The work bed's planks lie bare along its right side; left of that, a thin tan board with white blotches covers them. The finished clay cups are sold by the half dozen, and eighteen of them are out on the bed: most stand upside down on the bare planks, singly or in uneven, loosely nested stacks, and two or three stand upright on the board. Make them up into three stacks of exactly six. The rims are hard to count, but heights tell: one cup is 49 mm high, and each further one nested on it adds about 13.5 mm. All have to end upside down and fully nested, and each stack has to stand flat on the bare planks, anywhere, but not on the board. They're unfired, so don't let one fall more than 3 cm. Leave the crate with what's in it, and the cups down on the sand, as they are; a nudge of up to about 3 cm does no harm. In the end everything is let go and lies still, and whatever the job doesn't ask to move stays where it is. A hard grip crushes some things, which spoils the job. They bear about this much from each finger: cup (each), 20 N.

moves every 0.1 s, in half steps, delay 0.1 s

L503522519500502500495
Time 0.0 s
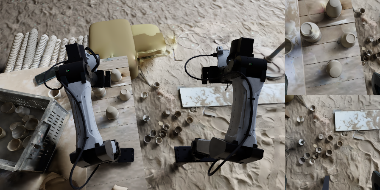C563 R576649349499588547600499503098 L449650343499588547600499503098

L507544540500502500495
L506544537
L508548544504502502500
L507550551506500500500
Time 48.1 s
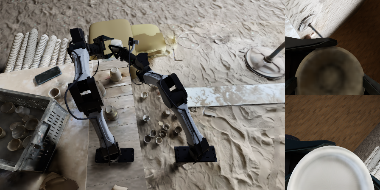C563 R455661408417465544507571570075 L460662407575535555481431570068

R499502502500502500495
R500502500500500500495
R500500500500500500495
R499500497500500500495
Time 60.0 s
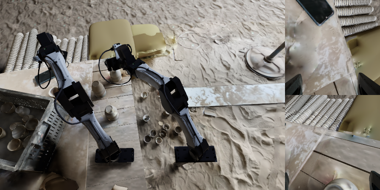C563 R451685405433547558574532559093 L387674390469582547513454588065

R506408528507504542500 L584476548518514462500
R508412527507502542500 L586470548520514463500
R510422523504502536500 L579464545519512469500
R514424523504502538500 L585460546520514467500
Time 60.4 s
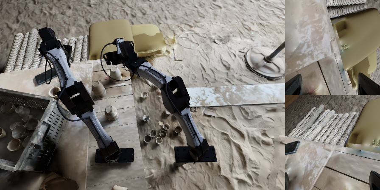C563 R450676408427534560568544558093 L397671396485582555510446584065

R517426522505500541500 L591460546521516465500
R516434519504500536500 L578468541517514468500
R518430518506498537500 L585470539516514466500
R521428517507498540500 L592468540518516462500
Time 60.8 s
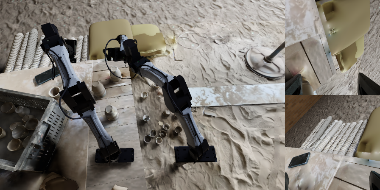C563 R451670410423523560561554558093 L407667401500579561507439579065

R521436513507498535500 L581470535516514467500
R526434511506496537500 L588468534517516464500
R529432510507494540500 L592464534518518462500
R525436508510494534500 L578470530516516467500
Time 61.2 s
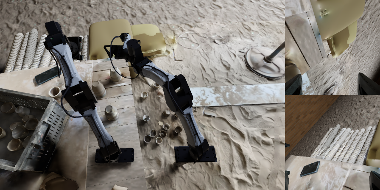C563 R453666411420511559552563558093 L418664404517574565501434575065

R528438505512494535500 L587470529514518465500
R532442502511492537500 L594470528516520461500
R528452501509494530500 L577476523514516467500
R531456498509492532500 L585478520513520464500
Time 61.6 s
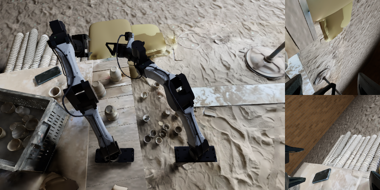C563 R456662412418498557540569560093 L429664407534568565495432573065

R536456496512490535500 L593466516516522461500
R541468491511488537500 L607460514520524456500
R543472490512488535500 L612460507518526456500
R535478493511490526500 L587444503520522467500
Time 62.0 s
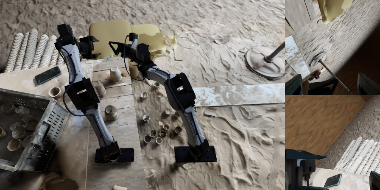C563 R460659410417484553527572564093 L441669408552560561487435575065

R529488492510490523500 L575428503525520471500
R526500494508490518500 L565432499523518475500
R524514495505492515500 L566444492520518473500
R523528501502494512500 L562448495518516477500
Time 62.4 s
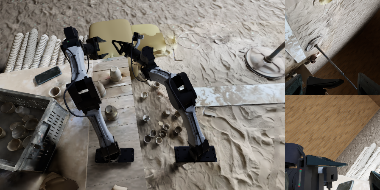C563 R463654407417472548515571569093 L449667409563550560484434573065

R522534505501494509500 L557448493517516481500
R518538508500496506500 L548444494518514483500
R515548511497496503500 L542444491517512485500
R514556512495498502500 L541448491514512486500
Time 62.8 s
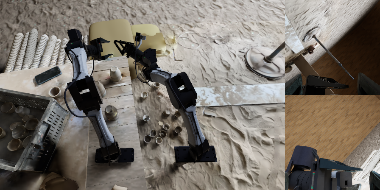C563 R465651405417465544509569572093 L453668408569544557481434573065

R514560514493498501500 L541448489514512486500
R513560516493498501500 L543450490514512486500
R512558518494498500500 L539452490513512490500
R509554519494500498500 L532450491514510493500
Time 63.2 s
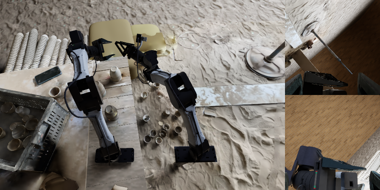C563 R466652404417462542505569572093 L456668408573540556480435573065

R509552519493500497500 L526448494515508495500
R507552520493502495500 L522448494514506497500
R507554520492502494500 L522450494512506496500
R505550519492502494500 L521452491512506496500
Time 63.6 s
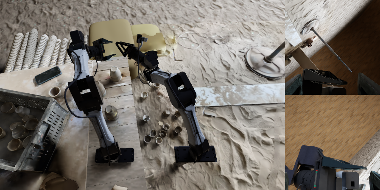C563 R467654405417463542505569572093 L457667408574539555480434573065

R504534512493502495500 L518456492510506496500
R500514504 L513468495508504497500
L505488498
R498496499 L501502503
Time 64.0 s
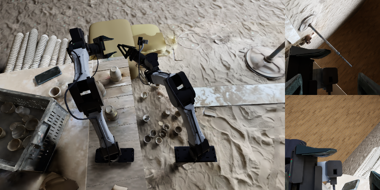C563 R467659407417465544507571570093 L460661407576535556481431569065

R498496499 L498508504
R498496499 L499508502
R498496499 L499508502
R498494499 L499508502
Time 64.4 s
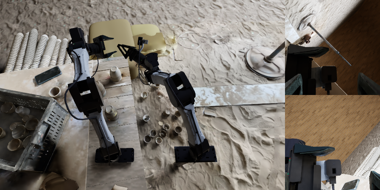C563 R467660407417466544507572569093 L460661407576534556480431569065

R498494499 L499508502
R499492497 L499508502
R499492497 L499508502
R501492498 L499508502
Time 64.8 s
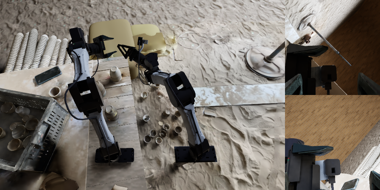C563 R467660407417466544508572569093 L460661407576535555480431570065

R501490498 L497508501
R501492498 L497508501
R501492498 L497508501
R501492498 L499508502
R502492501 L497508501
R501492498 L497506501
R501492498 L499506502
R501492498 L499506502
R502492501 L480522507500492511529
R500492500 L463538511498486521529
R501492498 L441554512498480532515
R501492498 L427558513498476540500
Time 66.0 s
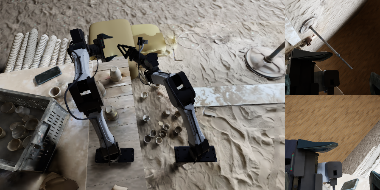C563 R467660407417466544508572569093 L458665407572540557482431570093

R502494501 L431550510499478534500
R500494500 L421550509499478539500
R501492498 L417546507500478541500
R501494498 L426538506500480537500
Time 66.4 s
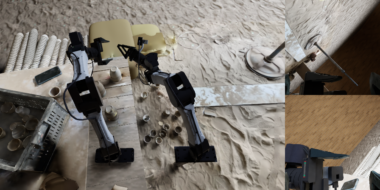C563 R467660407417466544508572569093 L449674408559552562487431571093

R500494500 L419542501497480540500
R500494500 L412542498498478542500
R500494500 L421534498497480538500
R501494498 L415538491495480539500
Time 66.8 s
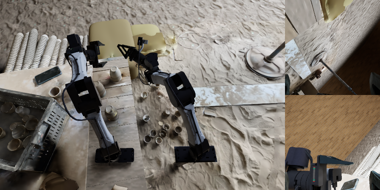C563 R467660407417466544508572569093 L440682408544563564492432573093

R500494500 L408532488495480543500
R500494500 L418524490497482540500
R500494500 L412526483494482541500
R500494500 L407522479494482545500
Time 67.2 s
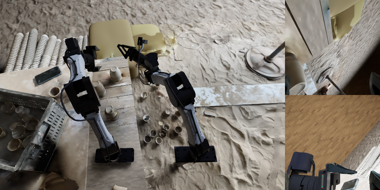C563 R467660407417466544508572569093 L430689406529572563497434575093

R500494500 L417516481496484542500
R500496500 L411516474493482543500
L406508472493482544500
L413498475494484541500
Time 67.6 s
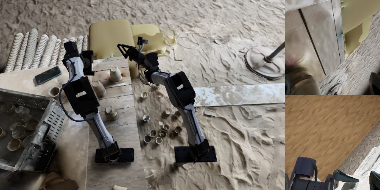C563 R467659407417466544507572570093 L420696402513579560502440580093

L410496467491484544500
L406498461490484546500
L418494464490486541500
L412490457489484543500
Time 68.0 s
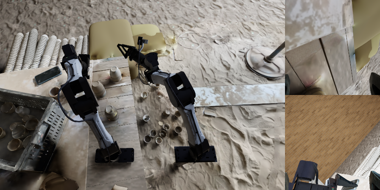C563 R467659407417466544507571570093 L410702397497584554506447584093

L406484455487482547500
L416482457490484541500
L413476449486484544500
L406472444484484545500
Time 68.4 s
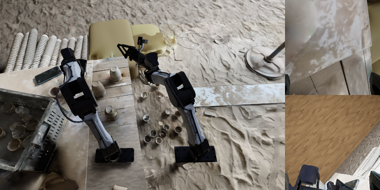C563 R467659407417466544507571570093 L401706391482587545509456589093

L417466451487486542500
L415464443484484543500
L414464436481484546500
L426460444483486541500
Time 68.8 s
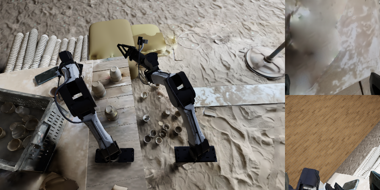C563 R467659407417466544507571570093 L392709384467588535511467594093

L420458437481484542500
L418454432480482544500
L428454438482484538500
L433452436482486538500
